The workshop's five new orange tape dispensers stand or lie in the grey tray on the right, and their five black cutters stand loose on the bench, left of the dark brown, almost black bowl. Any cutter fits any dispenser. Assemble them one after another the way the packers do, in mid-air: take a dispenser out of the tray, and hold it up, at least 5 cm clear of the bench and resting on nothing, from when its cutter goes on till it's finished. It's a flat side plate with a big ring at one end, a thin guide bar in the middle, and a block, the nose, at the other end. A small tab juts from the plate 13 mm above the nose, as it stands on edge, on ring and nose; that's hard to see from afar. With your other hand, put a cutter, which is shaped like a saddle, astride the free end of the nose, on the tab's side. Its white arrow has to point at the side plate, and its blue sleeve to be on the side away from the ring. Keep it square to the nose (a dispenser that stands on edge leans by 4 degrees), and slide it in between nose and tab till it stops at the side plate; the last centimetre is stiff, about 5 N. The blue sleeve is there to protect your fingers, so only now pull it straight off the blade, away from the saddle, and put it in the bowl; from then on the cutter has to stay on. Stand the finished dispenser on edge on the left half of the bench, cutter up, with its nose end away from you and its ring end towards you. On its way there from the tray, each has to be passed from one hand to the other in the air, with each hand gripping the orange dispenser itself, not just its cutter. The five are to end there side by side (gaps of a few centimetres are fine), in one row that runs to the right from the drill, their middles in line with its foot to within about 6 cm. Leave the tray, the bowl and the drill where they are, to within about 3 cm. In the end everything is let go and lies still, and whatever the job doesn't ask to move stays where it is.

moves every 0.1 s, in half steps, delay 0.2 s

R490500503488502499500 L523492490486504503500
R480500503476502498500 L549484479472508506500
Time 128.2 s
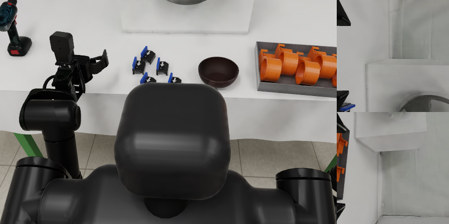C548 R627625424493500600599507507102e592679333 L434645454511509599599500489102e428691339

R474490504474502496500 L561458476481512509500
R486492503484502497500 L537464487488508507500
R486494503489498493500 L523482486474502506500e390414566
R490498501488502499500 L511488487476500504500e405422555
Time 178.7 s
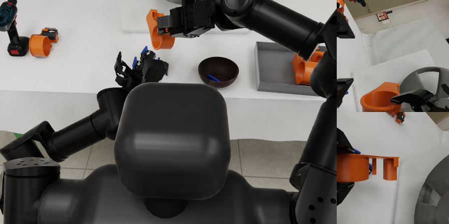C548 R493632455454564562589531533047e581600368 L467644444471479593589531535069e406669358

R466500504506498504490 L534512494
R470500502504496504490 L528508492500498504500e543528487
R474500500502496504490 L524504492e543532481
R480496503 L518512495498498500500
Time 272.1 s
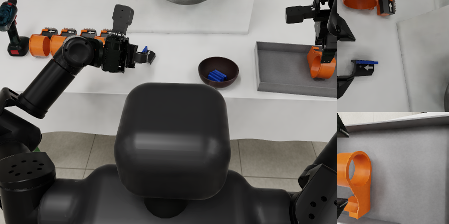C548 R620653445512599500516498599093e597607360 L469660463519559579597504474060e400647368

R510504499 L508502501
R512504499498500496500 L510502499490504501500
R512504499498498494500 L512504499484508501500
R510504497e498494500 L506498504490506503500
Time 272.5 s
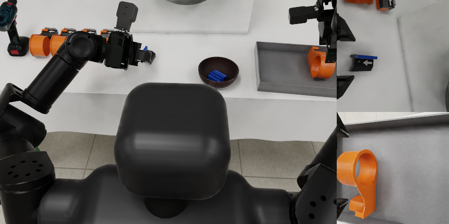C548 R623653446514599499515499599093e596607362 L472660463520563575596503472060e403645371

R512504497498498496500 L508498501490504503500
R514502499498498494500 L514502497484506501500
R510504499 L508500501488506501500
R506504500
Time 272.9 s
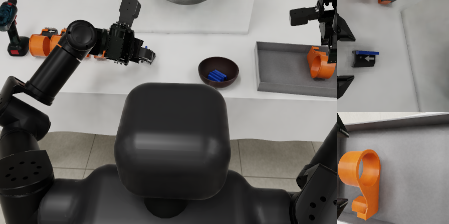C548 R625653445517599498514499599093e595606362 L474660463523570568595501468060e406641374

R504504500
hold
hold
hold
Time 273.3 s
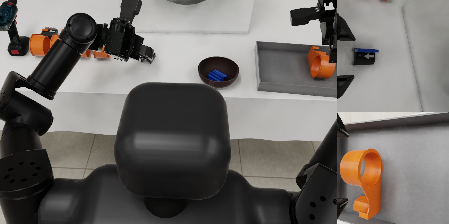C548 R626653445518598498514499599093e594607363 L474660463524572565594500466060e408639375

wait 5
R500524502500502500500 L505518514
R500548506500506500500 L510536529
R506556502500506500500 L512542533
R508548499 L512540531
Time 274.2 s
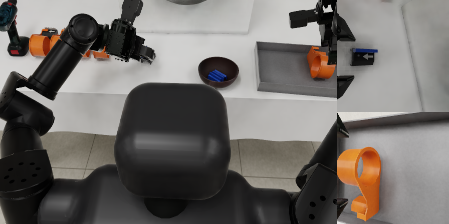C548 R626657446518598498515499599093e594608363 L475662466524572566594500466060e410639376

R508534497 L510530523
R506526496 L507520516
R502512498500502500460 L503508508500498500460
R502506498498502500460 L500502504500498500460
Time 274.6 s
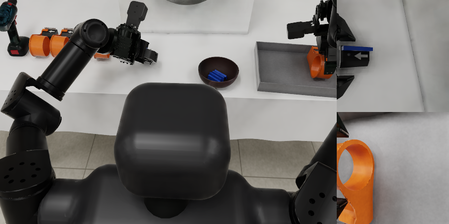C548 R627666446518598498517499599093e595611363 L477669471524572565594500466060e413639377

R502502500500500500460 L500500502502500498460
R500500500500500500460 L500500502502500498463
R500474500500500500460 L502476496500506500463
R500448500500500500460 L503450492500512500463
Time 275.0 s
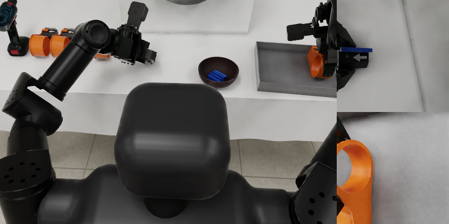C548 R628667446519598498517499599075e595612363 L477670472524572566594500466038e414639377

R498430502 L507456489502524500490
R498430502 L507482485502534500490
R484436503502504504490 L505498480500538502490
R470440504503508508490 L506496478500538502490
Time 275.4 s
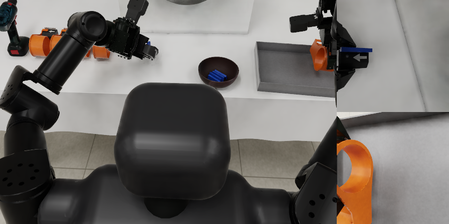C548 R628657446519598497517500599075e593609364 L479664470533572561588499453038e412635377

R452458503503512512490 L507496480502536502490
R440474504505514514490 L507498481502536502490
R434486500503514516490 L509498479502538502490
R434490500503514516490 L509498479502538502490
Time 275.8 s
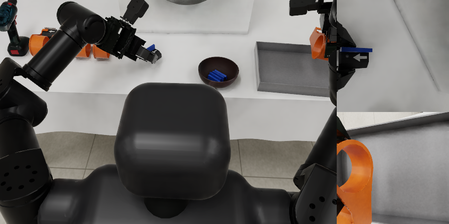C548 R621648446513599497524499597075e590605365 L481664465549572549572499430038e407630376

R434490500503514516490 L507500480500538502490
R434488500503514516490 L507502480500538502490
R434488500503514516490e494474494 L505500482502536500490
R432488501503514516490e492474495 L505502482502536500490
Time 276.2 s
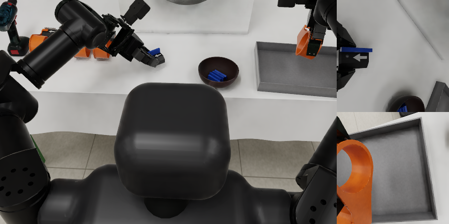C548 R607646446502600498535501594075e592602362 L484664460561572533548499412038e404625375

R436488500503514512490 L505502482500536502490
R434490500503514514490 L507502481500536502490
R432488503503514516490 L509500481500538500490
R430488503503514516490 L507502481500538500490
